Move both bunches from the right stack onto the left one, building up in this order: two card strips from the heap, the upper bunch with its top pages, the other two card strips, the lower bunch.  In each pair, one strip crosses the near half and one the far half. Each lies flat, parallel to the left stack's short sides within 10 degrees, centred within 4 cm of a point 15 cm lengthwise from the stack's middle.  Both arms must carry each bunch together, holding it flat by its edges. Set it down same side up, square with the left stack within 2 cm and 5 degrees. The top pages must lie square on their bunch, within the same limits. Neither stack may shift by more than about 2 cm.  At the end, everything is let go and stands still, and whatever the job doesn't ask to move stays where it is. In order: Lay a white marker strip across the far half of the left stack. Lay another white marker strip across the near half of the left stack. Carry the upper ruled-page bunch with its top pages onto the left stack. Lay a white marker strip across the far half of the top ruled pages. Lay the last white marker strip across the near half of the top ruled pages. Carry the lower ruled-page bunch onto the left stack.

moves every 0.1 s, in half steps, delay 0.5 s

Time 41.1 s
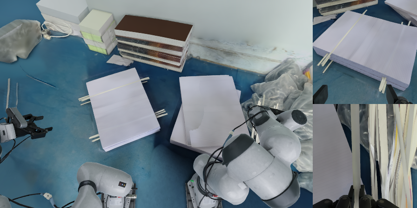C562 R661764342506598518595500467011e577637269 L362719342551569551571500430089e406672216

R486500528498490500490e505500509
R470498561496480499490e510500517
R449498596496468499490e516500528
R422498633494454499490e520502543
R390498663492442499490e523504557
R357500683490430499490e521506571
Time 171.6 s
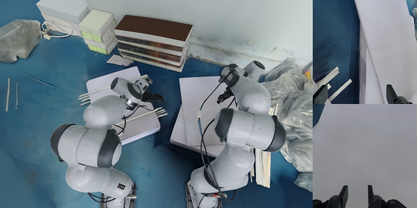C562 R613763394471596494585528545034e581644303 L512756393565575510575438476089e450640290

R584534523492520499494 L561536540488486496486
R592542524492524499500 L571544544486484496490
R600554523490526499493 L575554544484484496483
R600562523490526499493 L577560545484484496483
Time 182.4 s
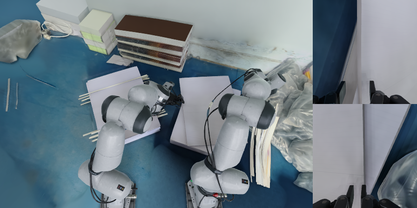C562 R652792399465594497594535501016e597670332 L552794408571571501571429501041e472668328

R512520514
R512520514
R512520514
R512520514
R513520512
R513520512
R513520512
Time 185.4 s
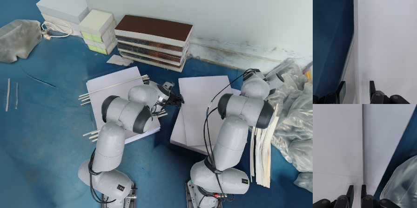C562 R650794400464593497593536502016e596670332 L552794408571571502571429501041e473668328

R446518495497504504500
R460516495
R468516496498504502500
R474514497
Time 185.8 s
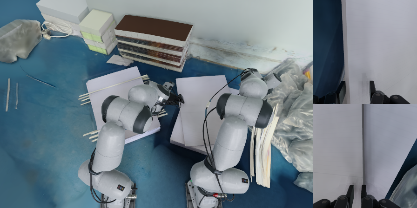C562 R646793401464593498593536503016e595669332 L552794409571571502571429501041e473668328

R480514495498504500500
R482514496
R488512496500504498500
R494512497
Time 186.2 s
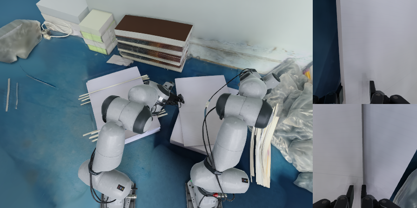C562 R644794401464593498593536503016e594668332 L552794409571571502571429501041e473668328

R496512497
R496512497
R496512497
R496512497
R496512497
R496512497
R496512497
R496512497
R496512497
R496512497
R496512497
R498508498501504496500 L502502502
R500504498501504496500 L504504503
R504496497 L507504505
R508486497 L509504507
R513484490500504502511 L507502509500502498491
R519480482501504506511 L503498508500502498491
R522480471500502514519 L499496508500502498462
R523480463501500522512 L499490508502502498466
R523480461500498528521 L497484508502502498466
R525482465502498531511 L495478509502502498466
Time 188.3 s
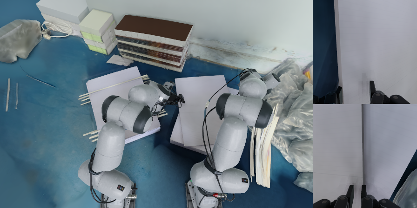C562 R645793401464593498593536503019e594668332 L553794409571570502570429501038e473668328

R521490477502498529517 L497470508
R518498484503498525507 L497460508
R510506497502496518508 L503456506
R503512504500496512500 L508452503
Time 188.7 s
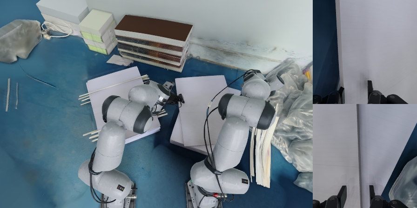C562 R647792396459591498591541502039e597668331 L553794409571570502570429502034e473668329

R498514512501496508500 L520456499
R496514514501498506500 L533460494501502496490
R496514512501498506500 L545466492
R501512510 L552470491
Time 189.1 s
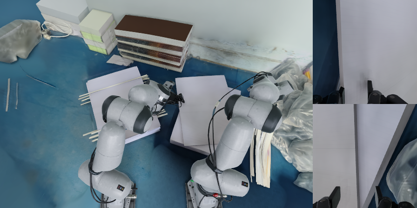C562 R651791390448585498585552502057e604671330 L553793410571570502570429501034e473668328

R503508510 L545476492
R505504511 L545480494
R505500511 L547484494
R507498511 L543486496
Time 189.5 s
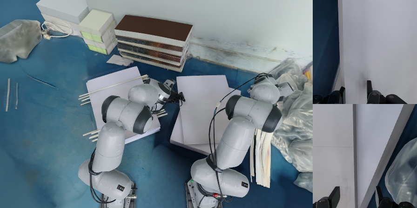C562 R650794390446584497584554502058e605673331 L554790411571570502570429501032e473667328

R507498511 L538490499
R507496511 L534492503
R505496511 L534492503
R505496509 L532494502
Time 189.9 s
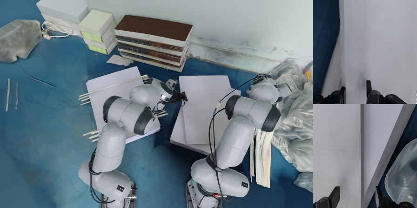C562 R649796389445584497584555502058e606674331 L559788410572569502569428502030e474668327

R501498504 L526494503
L522494503
L516494502
L514494502
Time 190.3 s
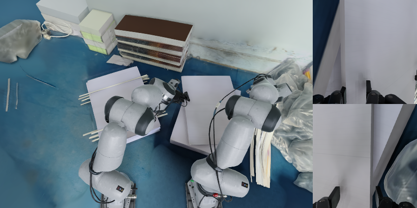C562 R650796390445584497584555502058e606675332 L563788410572569501569428501030e476668327

L512496502
L512494502
L510496501
L508498501
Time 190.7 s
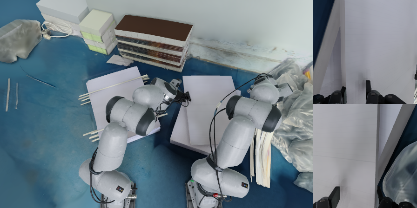C562 R650796391444583498583556503058e607676332 L565788410572569501569428500030e476669327

R496498499 L506498503
R496498499 L504500503
R494498501
R496498501
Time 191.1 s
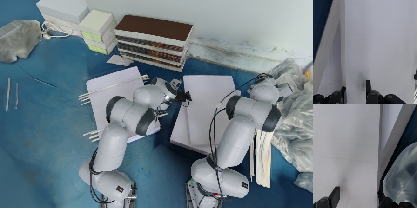C562 R650796391444583498583556503058e607676332 L566787410572569502569428500030e477669327

R496498501
R496498501
R496498499
R496498499
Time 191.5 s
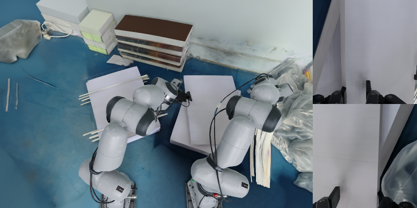C562 R651796391444583498583556503058e607676332 L566787410572570502570428500030e477669327

R496498499
R496498499
R496498499
R496498499
R496498499
R496498499
R496498499
R492496499 L504498503
R490496501 L505496505
R484496500499500504500 L509494507
R478496499 L513494508
R474494499499498506500 L513494508501498496490
R470494498499498508500 L513496508
R470484498499498508500 L513496506
R468476500499498510500 L514494504
R468458500498498518500 L514492502
R470442500499498524500 L514490500
R474424501498500532494 L514490498
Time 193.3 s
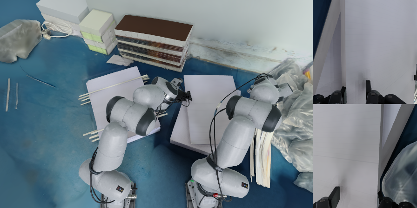C562 R650796391444583498583556503058e607676332 L566787411572570502570428499030e477669328

R481414504499500538494 L519488494
R487418508499502536490 L522488489
R488426515501502534494 L524488485
R491446519501502526485 L522490485
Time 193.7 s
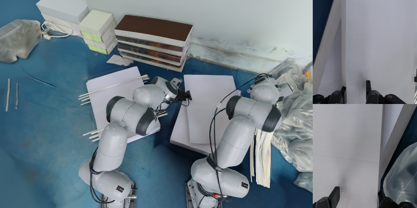C562 R650796391443582497582557503058e608676332 L566787412572570503570428500030e476670328

R491460521499502520489 L520490483
R493466521500502514460 L519486482
R491466521500502512464 L519482482
R491450521501502510467 L519466482
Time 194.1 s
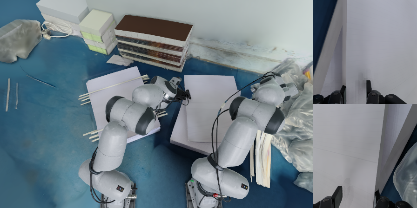C562 R650788389434575496575566503049e612678331 L565786414572569503569428501031e476670328

R491438519501502508469 L519450482
R490424517499502508469 L517432480
R488412513499502508470 L515418478
R487406506499504508490 L514414474
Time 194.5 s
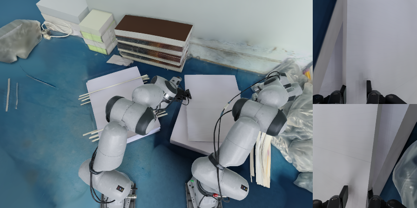C562 R652786389431572496572570503033e615681330 L565786414572569504569428502031e476669328

R488406502499504508490 L512416469498506498490
R484420498497504508490 L511430465498506498490
R484434496495504507490 L507446461496506497490
R482452496495502507490 L507464461496506497490
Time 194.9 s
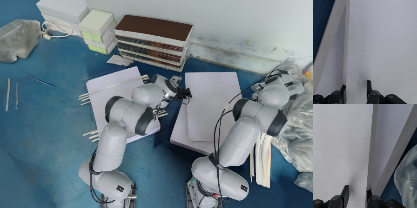C562 R653781391430572496571570505030e616681330 L566781415572569505569428501031e475668327

R482464496495502505490 L506474458494506499490
R482468496495502505490 L507480461494506499490
R482470496495502505490 L507480461494506497490
R482470496495502505490 L507480461496506497490
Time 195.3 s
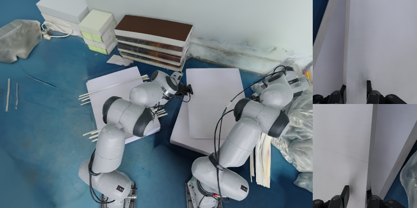C562 R654774392430571498571570505030e616679328 L566773417572569506569428500031e474665325

R482470496495502505490 L507480461496506497490
R482470496495502505490 L507480461496506497490
R482470496495502505490 L507480461496506497490
R482470496495502505490 L507480463496506497490
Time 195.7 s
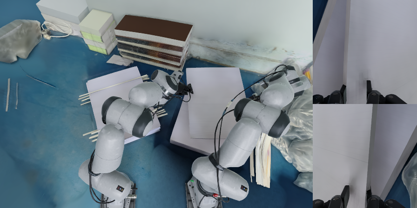C562 R654772392430571498571570505030e616678328 L566772416572569506570428501031e474664324

R482470496495502505490 L507480463496506497490
R482470496495502505490 L507480463496506497490
R482470496495502505490 L507480463496506497490
R482470496495502505490 L507480463496506497490
R482470496495502505490 L507480463496506497490
R477472491495502505490 L499478460496506497490
R471474488495502505490 L491476459498504498490
R454476484496500503490 L470472454498502498490
R438476482496498503490 L450470449500500498490
R418474483496494501490 L427466446501496496490
R403474483496492499490 L410462446503494496490
R411474484498494500490 L420462451503494494490
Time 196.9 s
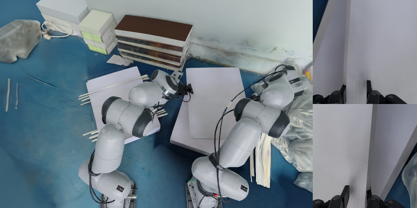C562 R654772392430571498571570505030e616678328 L566772416572570506570428501031e474664324

R409474484498494498490 L416462452505494495490
R407474484500494498490 L414460452505496495490
R401476483500494498490 L409460454507494495490
R424478482 L431462458507496495490
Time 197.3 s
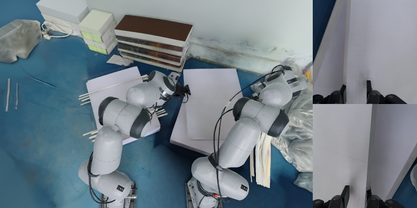C562 R647772391428570494569572505029e612675328 L558772413571570506570429504031e470660321

R421476485500494498490 L429462458507496493490
R417476487500494498490 L425462460505496493490
R406476492498492498490 L414464460505496493490
R423476490498494498490 L432464465505498493490
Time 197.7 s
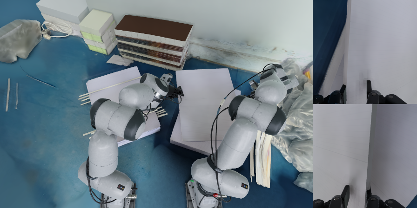C562 R635771391429570491569572508029e606669327 L546771410570571509570429508031e465654317

R420476493499494496490 L428464464505498493490
R416474493499494496490 L426464464505498491490
R408474494499494496490 L418464465505496491490
R426474492 L436464467505498491490
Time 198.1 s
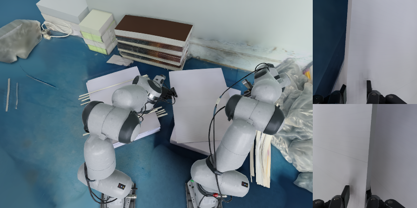C562 R624771392428569489568572511029e601665326 L534770408569571512571430510031e461650312

R422474494499496496490 L434464467505498491490
R420474495499496496490 L430464466505498491490
R411476498499496496490 L422464467505498491490
R428476496 L439464470505500491490
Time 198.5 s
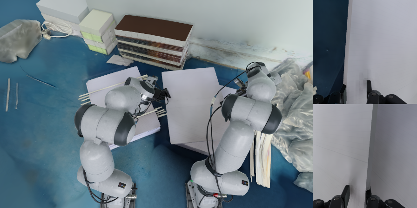C562 R614770393429569487568573513029e596662325 L524769407568572515571431512031e458648309

R424478498501496496490 L433464471505498491490
R419478501501496496490 L431464471505500491490
R411480504502496498490 L421464469505498491490
R429480503 L439464470505500491490
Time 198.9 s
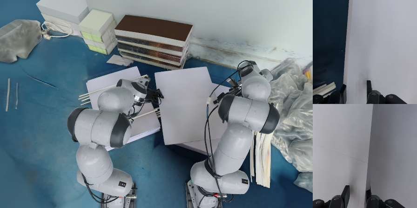C562 R601769394429569483567573515029e591659323 L510769405567572517570431515031e453645305

R425480506502498498490 L437464469505500491490
R420482508502498498490 L435462471505500491490
R412482510502498498490 L425462472505500491490
R428482509 L443464472505500491490
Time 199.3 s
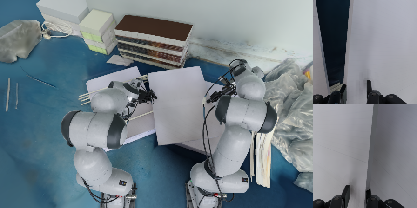C562 R589769396430569480567572517028e587657322 L498769404567572520570430517031e450644303

R424482510503500496490 L439464474505500491490
R422482512504500497490 L437466473505500491490
R414482513504500499490 L429466474505500491490
R432482511 L447466475505502491490
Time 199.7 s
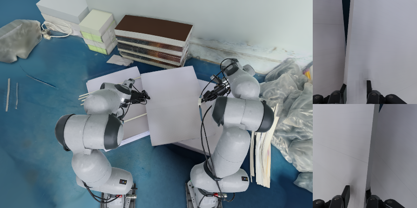C562 R578768397431569477566573519028e584656322 L486768404566572522569431519031e447643301

R428484513504500499490 L443468474505500491490
R425484514504500497490 L441468476505500491490
R415484517504498497490 L431470475505500491490
R432484513 L449468477507500491490
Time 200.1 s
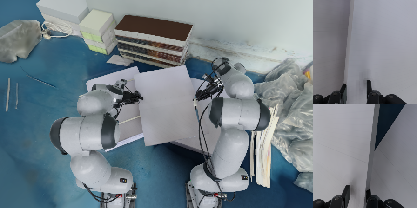C562 R566768399432569475565573521028e580655322 L474768403565572524569431521031e444642299

R427486517 L444470478507500491490
R427486518504500499490 L442470482507500491490
R416486521504500499490 L434470483507500491490
R435486520 L451470485507502491490
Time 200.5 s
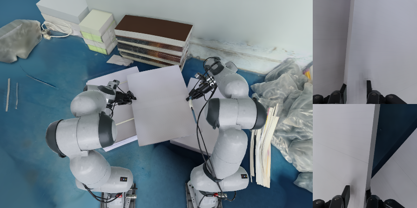C562 R555768400433569473565573523028e577655322 L463768403564572525568431524031e442642299

R428488523502500498490 L445472489507502491490
R426490528 L442474494505502491490
R415492533502500498490 L432478497505500491490
R431494531 L450480499507502491490
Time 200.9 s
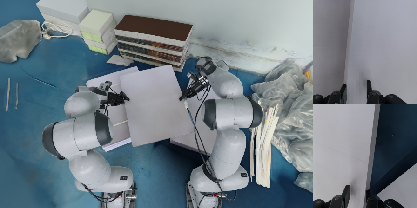C562 R543768401433569471564573525028e574655322 L451768401564572527568431525031e439642299

R427498535 L445484501507502491490
R425502536502500498490 L441486502507502491490
R414502539 L431486503505502491490
R430500537 L449484503505504491490
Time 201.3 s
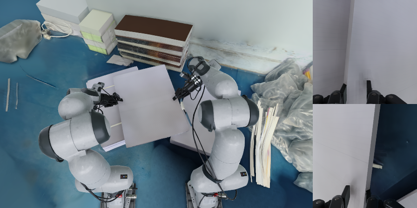C562 R532768402434569470564573526028e571656322 L440768400563572529567431527031e437642299

R425502536502500498490 L443484504507504491490
R422502538 L441486506507504491490
R412502541504500499490 L430486507507502491490
R428502537 L447484505507504491490
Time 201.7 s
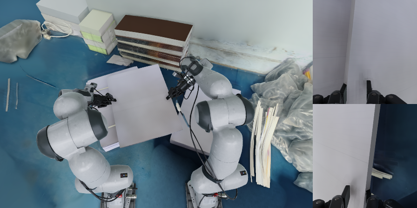C562 R521768404435569469563572527028e567657324 L429769400562572530567431528031e434643301

R422502538 L443484504507504493490
R420502538502500500490 L439484506507504493490
R414502541 L432484509507504493490
R430502537 L451484508507504491490
